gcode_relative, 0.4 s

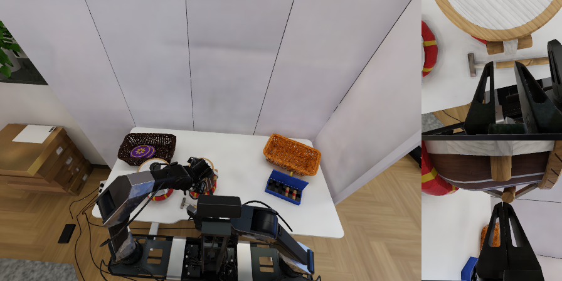R 245 16 128, 98 10 -18, 18 0 98, 3. L 247 87 180, 41 -9 -91, -24 -97 -1, 23. Camera -130 13 928, 65 2 -76, 6 -100 2

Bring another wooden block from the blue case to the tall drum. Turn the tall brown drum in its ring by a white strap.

T1 G91 G1 X4.1 Y-76.1 Z0.2 A9.8 B8.9 C-8.6 S21.4
T2 G91 G1 X3.5 Y33.1 Z-1.6 A3.4 B2.8 C-24.0 S27.0
